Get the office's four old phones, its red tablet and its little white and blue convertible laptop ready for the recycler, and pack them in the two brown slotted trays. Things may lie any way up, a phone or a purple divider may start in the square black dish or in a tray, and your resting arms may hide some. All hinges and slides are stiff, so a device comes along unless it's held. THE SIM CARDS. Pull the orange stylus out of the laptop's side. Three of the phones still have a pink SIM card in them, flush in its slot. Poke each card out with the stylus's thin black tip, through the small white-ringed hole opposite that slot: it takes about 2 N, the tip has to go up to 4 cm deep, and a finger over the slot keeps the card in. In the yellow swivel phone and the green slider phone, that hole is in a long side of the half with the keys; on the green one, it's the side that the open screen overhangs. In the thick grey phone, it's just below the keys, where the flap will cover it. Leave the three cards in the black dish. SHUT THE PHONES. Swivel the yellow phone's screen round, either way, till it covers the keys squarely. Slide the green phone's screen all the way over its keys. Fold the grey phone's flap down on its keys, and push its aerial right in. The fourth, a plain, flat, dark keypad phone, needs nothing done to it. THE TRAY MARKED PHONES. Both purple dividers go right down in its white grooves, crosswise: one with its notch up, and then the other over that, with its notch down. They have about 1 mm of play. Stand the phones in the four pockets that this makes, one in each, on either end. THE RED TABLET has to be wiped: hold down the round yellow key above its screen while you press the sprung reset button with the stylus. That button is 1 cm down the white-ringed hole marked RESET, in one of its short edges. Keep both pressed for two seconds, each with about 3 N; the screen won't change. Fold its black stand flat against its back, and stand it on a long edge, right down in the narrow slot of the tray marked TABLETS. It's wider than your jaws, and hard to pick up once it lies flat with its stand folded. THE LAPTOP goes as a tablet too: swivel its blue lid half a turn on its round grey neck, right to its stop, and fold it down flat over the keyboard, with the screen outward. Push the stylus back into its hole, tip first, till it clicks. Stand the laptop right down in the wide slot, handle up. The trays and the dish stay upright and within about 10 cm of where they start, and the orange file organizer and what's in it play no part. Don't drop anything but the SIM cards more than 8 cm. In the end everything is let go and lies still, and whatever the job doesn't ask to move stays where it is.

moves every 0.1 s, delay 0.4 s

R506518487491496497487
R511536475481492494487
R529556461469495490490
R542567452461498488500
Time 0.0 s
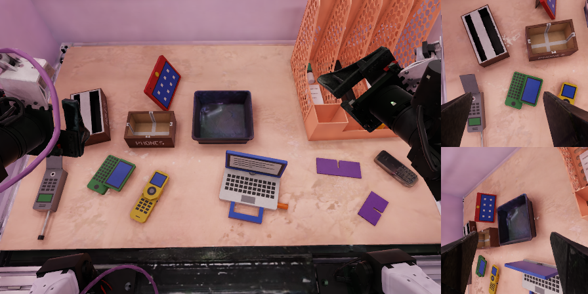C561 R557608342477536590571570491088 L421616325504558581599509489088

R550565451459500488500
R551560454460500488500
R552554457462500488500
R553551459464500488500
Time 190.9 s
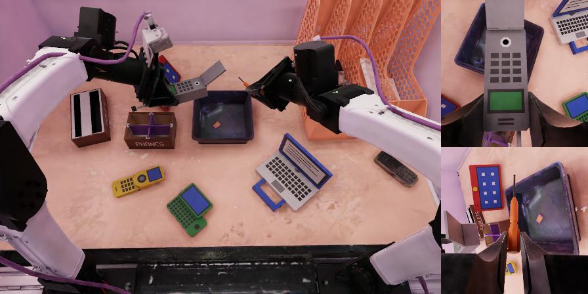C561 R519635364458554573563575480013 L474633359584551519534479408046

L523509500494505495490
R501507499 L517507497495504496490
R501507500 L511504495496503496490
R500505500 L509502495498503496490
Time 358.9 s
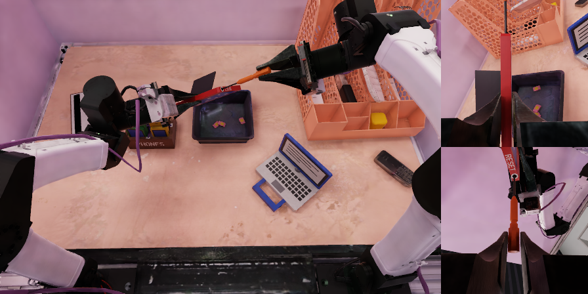C561 R518603346409542501516536408013 L487625351594500533528552420011

hold
R497502500
R494502499500499500490
R494502498
R492504498
R491505499
R490507499
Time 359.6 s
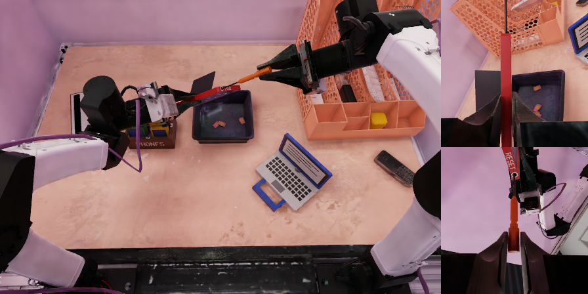C561 R519603346409542502515536408013 L487625351594500534529552420011

R488508500 L501499499
R489507499 L502499498
R490506498 L503498498
R491506498 L504498497
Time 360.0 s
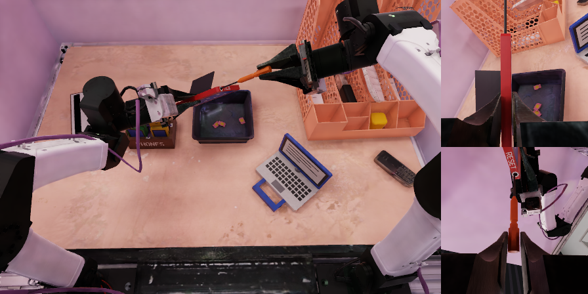C561 R518603346409542503514537408013 L487626352594501535529552420011

R491506498 L503498497
R491506498 L503498498
R491506498 L502498499
R492505498 L502498499
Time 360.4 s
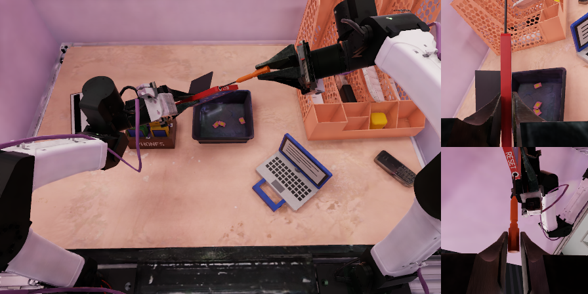C561 R518604347409542504513537408013 L486626352594501535530551420011

R496503499 L501498500
L500498501
L500498501
L500498501
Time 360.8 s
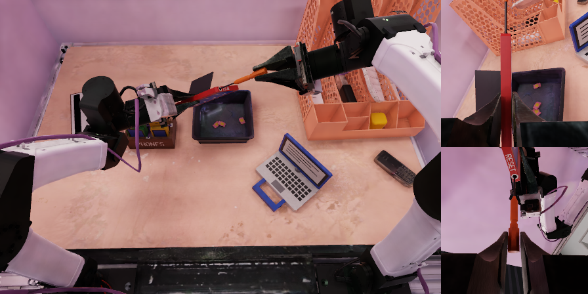C561 R516605346410543503515537408013 L486626351594501534529551419011

L500498501
L500498501
L500498501
L500498501
L500498501
L500498501
L500498501
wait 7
R499501500
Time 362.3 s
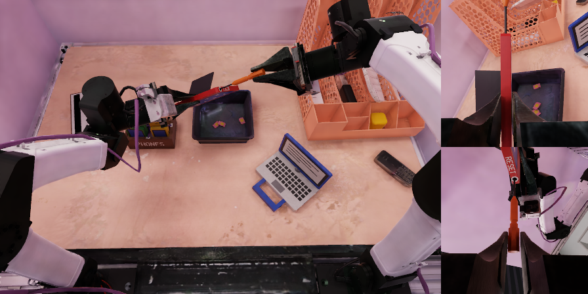C561 R516605346410543502515537408013 L486626351594501534529552419011

R498502500
R498502500
R498502500
R498502500
R498502500
R498502500
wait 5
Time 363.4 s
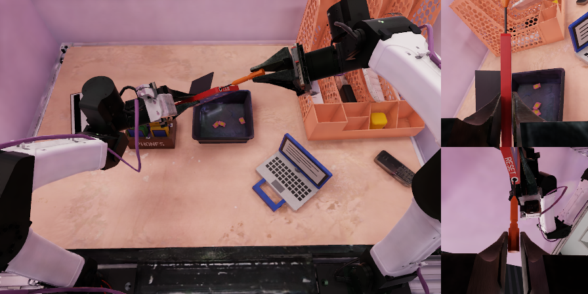C561 R515605346409542502515537408013 L486626351594501534529552419011

hold
hold
hold
hold
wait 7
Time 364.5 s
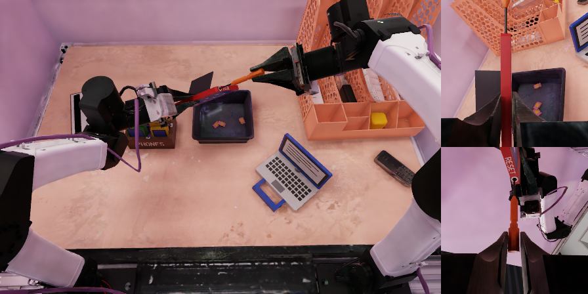C561 R515605346409542502515537408013 L486626352594501535529552420011

hold
hold
hold
hold
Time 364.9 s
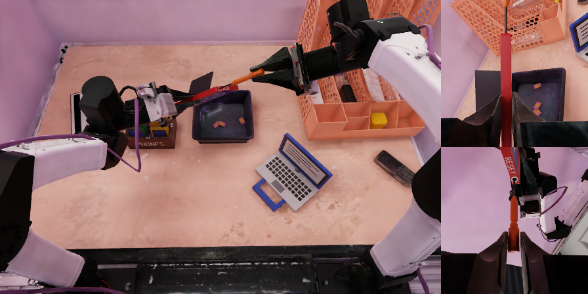C561 R515605346409542502515537408013 L486626352594501535529552420011

hold
hold
hold
hold
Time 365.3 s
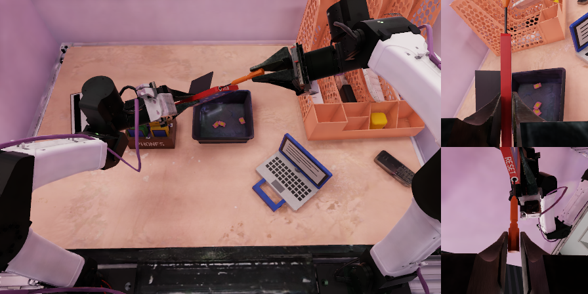C561 R515605346409542502515537408013 L486626352594501535529552420011

hold
hold
hold
hold
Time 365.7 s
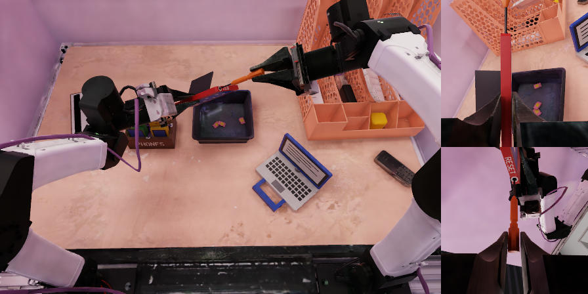C561 R515605346409542502515537408013 L486626352594501535529552420011

hold
hold
hold
hold
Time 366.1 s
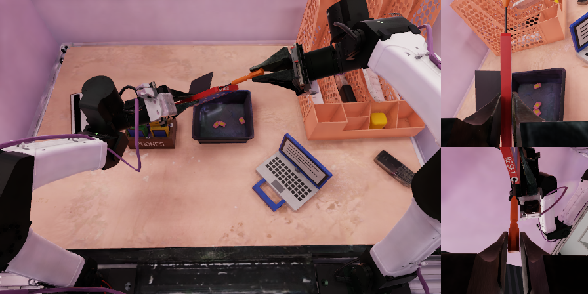C561 R515605346409542502515537408013 L486626352594501535529552419011

hold
hold
R507497496
R512495494498498500490
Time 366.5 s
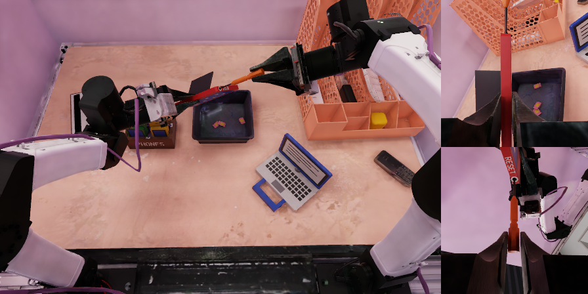C561 R515605346409542502515537408013 L486626352594501535529552419011

R513494494
R517490495
R520488496 L499500503
R523485501 L498501504
R525483505501502501490 L497502504500497500490
R521485505 L495503505499497500490
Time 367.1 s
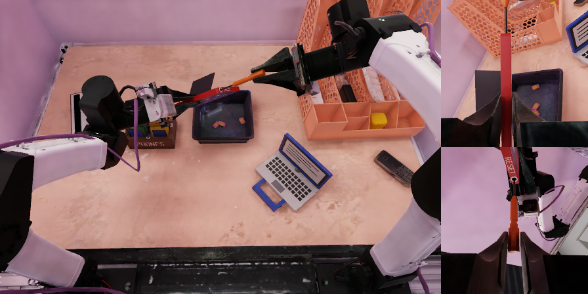C561 R516605345409542501517537409013 L487625351595501532527552419011

R518488503501502502490 L496505504499497500490
R516490503502503501490 L496506503498497500490
R515490504502503501490 L496506503498497500490
R515491504502503501490 L496507503498497500490
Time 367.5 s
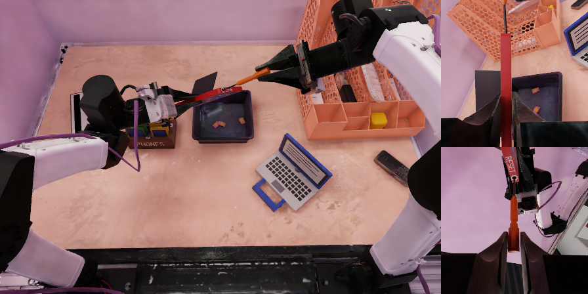C561 R518603345410543498519535408013 L488624350595500530526553419011

R515491504502503501490 L496507503497497500490
R513491504502503500490 L496507502497498500490
R508494502 L497507500
R502494501 L499509497496502501490
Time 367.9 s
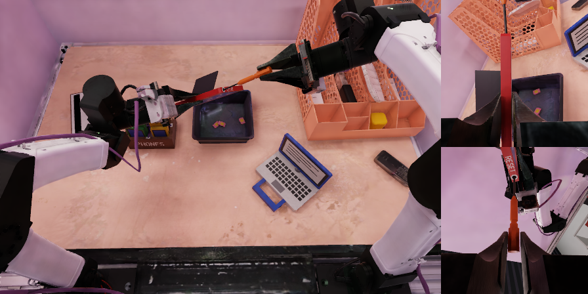C561 R519602345409542498519536408013 L488624350595499530526554420011

R499496500 L501509495496502501490
R499497500 L501509495496503501490
R499498500 L501509495496503501490
R499498500 L501509496497502501490
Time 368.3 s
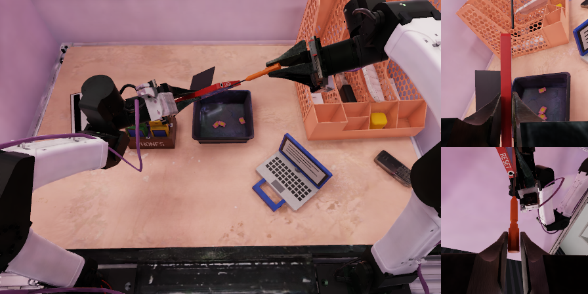C561 R523601346409542500516535408013 L487623352594498535530555422011

L501508496497502501490
L501507497497501501490
L501505499
L501503500
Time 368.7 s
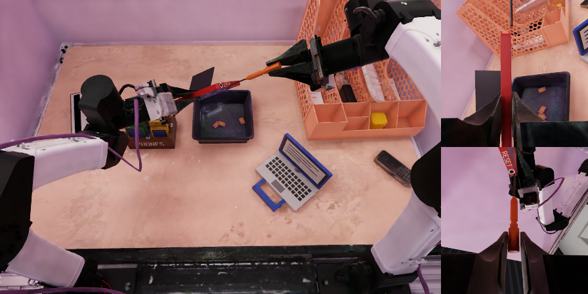C561 R523601346409542500516536408013 L487623352594498534530555422011

hold
hold
hold
hold
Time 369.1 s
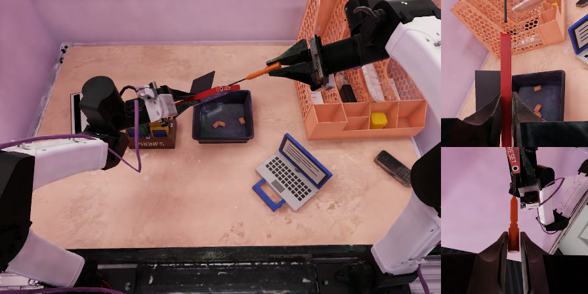C561 R523601346409542501516536408013 L487625351594500533528553420011

hold
hold
hold
L492501492502499505490
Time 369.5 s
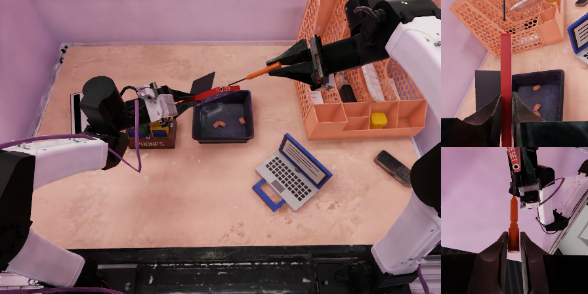C561 R523600346409542501516536408013 L487625351594500533528552419011

L484503485504498510490
L476500475511495520490
L471491470520494527490
L484492474526493532490
L499504478525492536490
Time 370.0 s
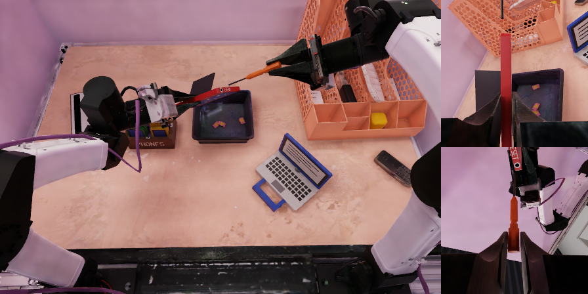C561 R523600346409542501516537408013 L487627350594502533527552419011

L522527486516495532490
L540538489509499528490
R494509502498504489490 L536533497506501520490
R488519505497508478490 L530523503505502513490
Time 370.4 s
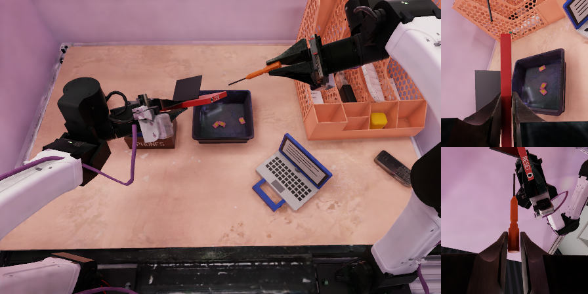C561 R523600346409542501516537408013 L481621343590515541519571433011

R484522506500508471490 L517502508506501506490
R481522504504507468490 L509485511508500501490
R485519502504506472490 L506477510509500499490
R490521501500506476490 L506478508508500498490
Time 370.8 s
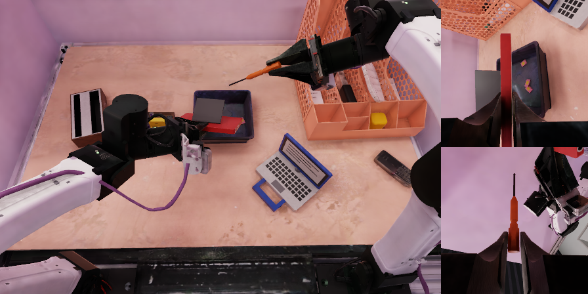C561 R522602347411545502516536408013 L494635335585537538496576435011

R489517500499505481490 L506479507507500498490
R485512500499502486490 L506480506507500498490
R487513500498501490490 L505481505506500498490
R493517502496501493490 L503486503505500498490
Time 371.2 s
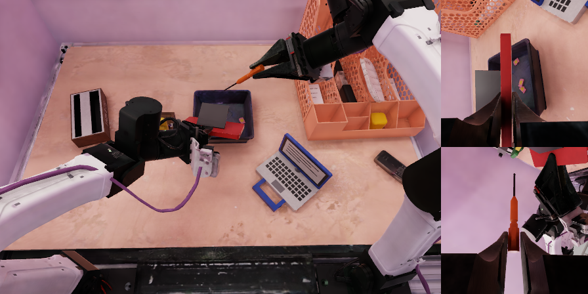C561 R516605347425566509522537410013 L495638336583541538492576436011

R499523504493502494490 L502491501503501498490
R500523505493502495490 L502493500502501498490
R499521504494502496490 L501493500
R499519504494501497490 L501494500
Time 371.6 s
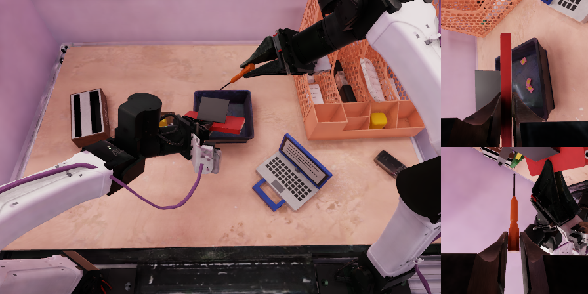C561 R511602346433573514526541412013 L496635338583539540493578438011

R499516503495501497490 L501494500
R499513501496500498490 L501495500
R499507499 L501497499
R499501498 L501499499
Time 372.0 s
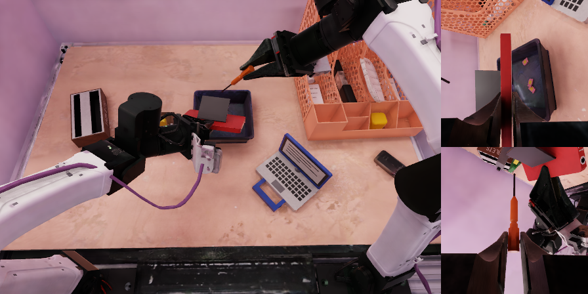C561 R512604346434574514525539411013 L496635338583539540493579439011

R499500497
R500500498
hold
hold
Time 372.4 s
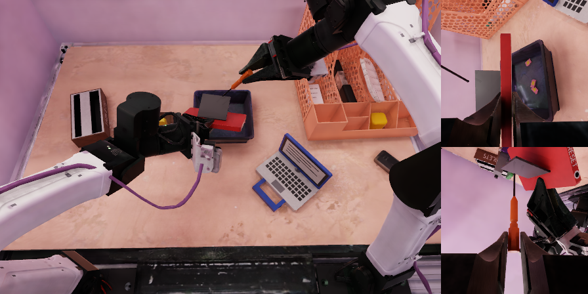C561 R512608348437576511525534410013 L496634338583537541493580440011

hold
hold
R500498499
R500498499
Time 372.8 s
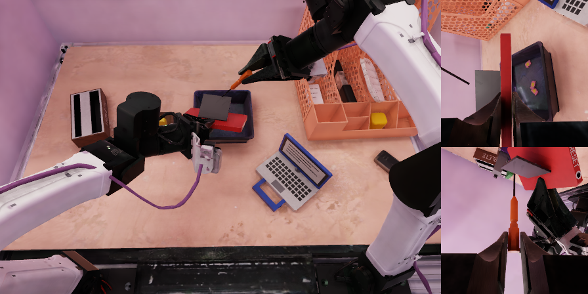C561 R511608348437576511526534410013 L496633338584537540493580440011

R500498499
R500498499
R500497499
R500497499
R500497499
R500497499
R500497499
R501503505503500501490
R502509510504501502490
R502515511505501502490
R502515512505501502490
R501514509505501502490
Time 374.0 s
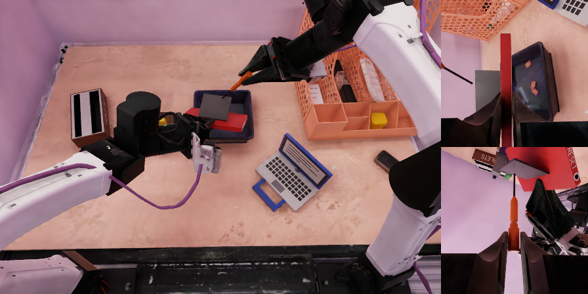C561 R511609347437577510526533409013 L497633338584537540493580440011

R500514507505501501490
R501513506504501500490
R501510504
R502508503502501499490
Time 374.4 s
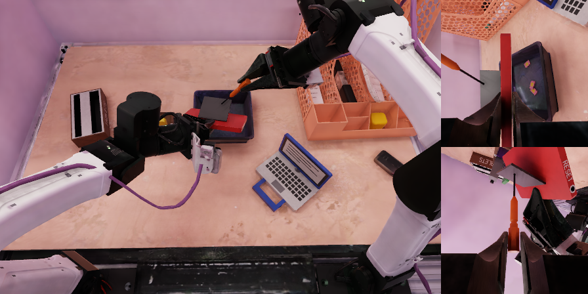C561 R511614347436576510526533409013 L496634338584537539493580440011

R503508500
R504509499
R504510498499501498490
R503510497
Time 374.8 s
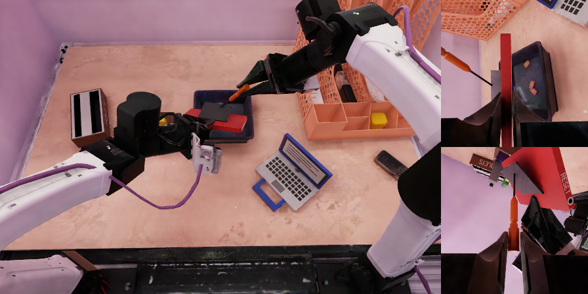C561 R511618347435575511526535410013 L496634338584537539493579440011

R503509498498501498490
R503508498498501498490
R503506499
R503505499
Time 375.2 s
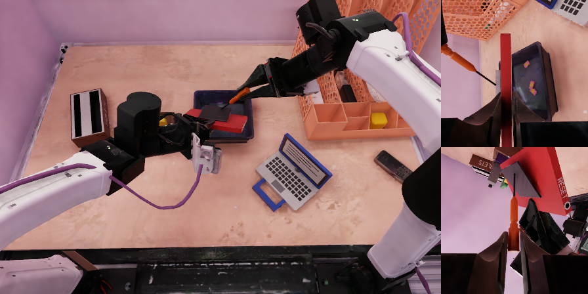C561 R511620346435575512526536410013 L497634337584537539493579440011

R502505499
R502505499
R502504500
R502503500
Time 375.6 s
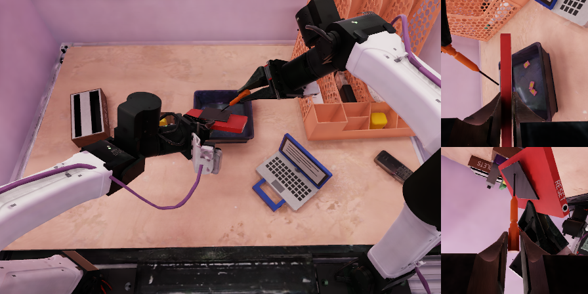C561 R511621346435575511526536410013 L497634337584537539493579440011

R502503500
R502503500
R502502500
R501502499
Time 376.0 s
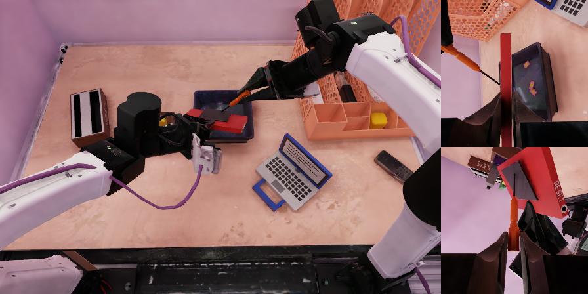C561 R511621346435576511526535410013 L497634337584537539493580440011

R501502499
hold
hold
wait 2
R502492506 L489503494494494500490
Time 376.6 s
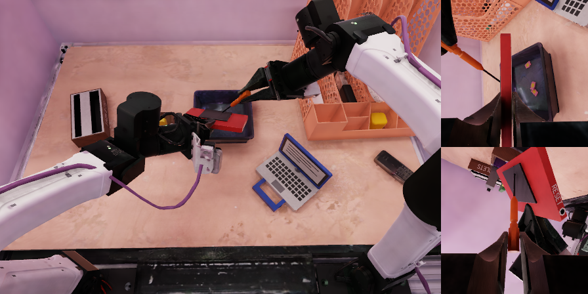C561 R512622346436576512525535410013 L497633338584537539493580440011

R504483513501500500490 L478505488488488498490
R504483513 L467502482486484497490
R501490512 L458504475484482497490
R501500509 L451515473479481498490
R500501510 L448525474475479499490
R499500511 L443531473471476498490
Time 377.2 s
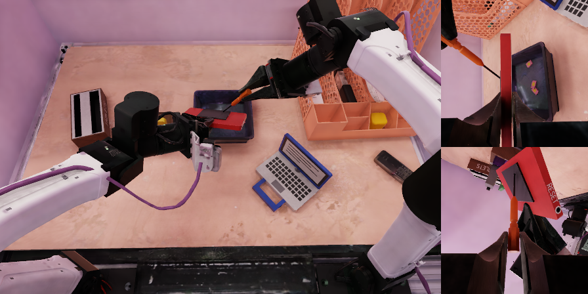C561 R512619346437577511525534409013 L495630337584535543498580439011

R499499513503499502490 L440535468468475497490
R499498512504499502490 L431530469467470493490
R498496509504499502490 L424523471467466489490
R497494505504499502490 L417519481467461485490
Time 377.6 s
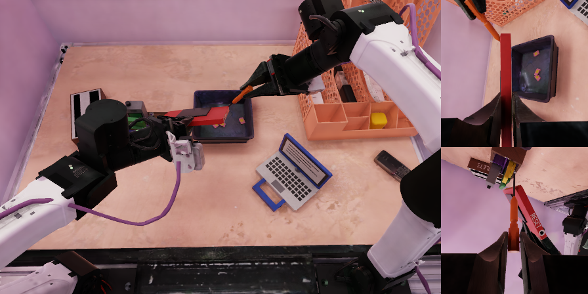C561 R513618346438578510525532409013 L484622332579530554515576437011

R497494503503499502490 L415518489467457483490
R497496501 L411516505469453481490
R498498500 L410510515472450479490
R498499499 L412515524473449478490
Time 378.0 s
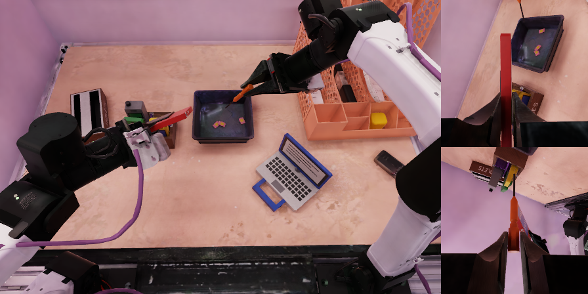C561 R513619348438578510526533409013 L464617326565529570542563435011

L417522529472450477490
L427534534470453476490
L433539535471454476490
L440541536472456478490
